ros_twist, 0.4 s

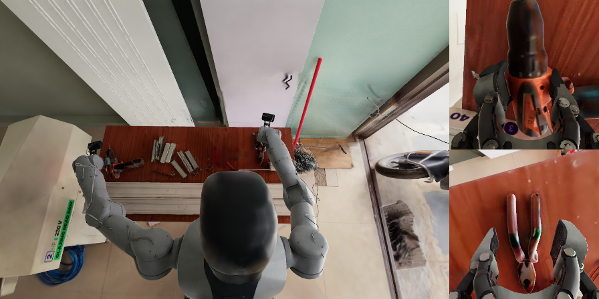R 589 -215 61, 41 -10 -91, -24 -97 0, 72. L 444 688 46, 35 10 -93, 28 -96 0, 48. Camera 70 7 1237, 35 2 -94, 0 -100 -2

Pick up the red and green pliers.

right_twist: {linear: {x: -0.006, y: 0.006, z: -0.083}, angular: {x: 0.00, y: 0.00, z: 0.00}}
right_gripper: {position: 0.072}
left_twist: {linear: {x: 0.004, y: 0.001, z: 0.009}, angular: {x: 0.01, y: 0.00, z: 0.01}}
left_gripper: {position: 0.069}
